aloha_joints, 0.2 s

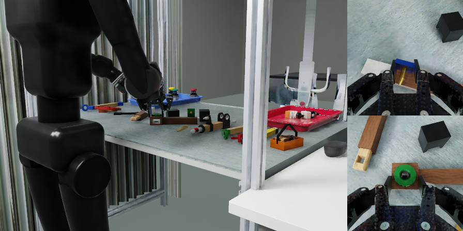R joints -20 -4 42 -87 70 1 59, 399 12 42, 43 38 -82, 67 -75 0, 50. L joints -46 30 -71 -54 -36 -20 -11, 514 184 50, 54 -52 -66, -69 -72 0, 31. Camera -503 -952 289, 71 68 -19, 69 -72 -1
[-0.803, 0.525, -1.242, -0.947, -0.620, -0.345, -0.193, 0.35, -0.342, -0.063, 0.735, -1.516, 1.228, 0.011, 1.038, 0.57]

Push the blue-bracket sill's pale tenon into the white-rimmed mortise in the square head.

[-0.824, 0.477, -1.221, -0.887, -0.592, -0.299, -0.224, 0.00, -0.343, -0.064, 0.735, -1.516, 1.228, 0.011, 1.038, 0.10]
